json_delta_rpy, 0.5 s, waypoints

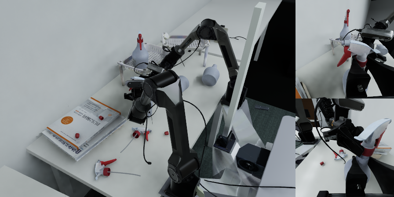R 339 -2 125, 6 96 -28, 100 -5 5, 33. L 338 10 160, 48 -87 -12, -87 -49 3, 30. Camera -174 795 834, 41 -67 -62, -85 -52 0

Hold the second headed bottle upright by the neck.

{"right": {"position": {"x": 1.1, "y": -0.9, "z": -1.8}, "rotation": {"roll": -0.9, "pitch": 0.0, "yaw": -0.3}, "grip": 0.00}, "left": {"position": {"x": -1.3, "y": -0.8, "z": -16.9}, "rotation": {"roll": 3.8, "pitch": 0.8, "yaw": 0.2}, "grip": 0.24}}
